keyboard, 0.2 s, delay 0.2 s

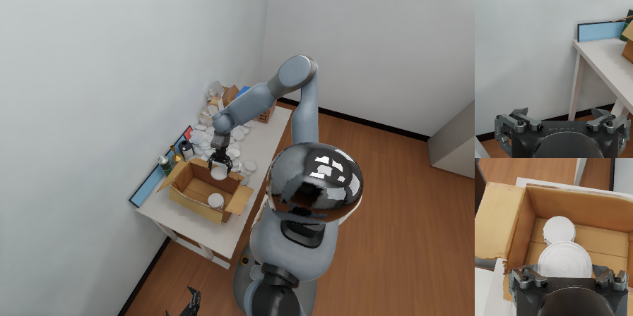R -93 857 541, -11 95 -28, -96 -3 28, 87. L -240 958 20, -62 57 53, 64 -1 77, 103. Camera 1071, 0 80 60, 100 0 0

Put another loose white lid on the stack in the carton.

R> f1 s1 x25
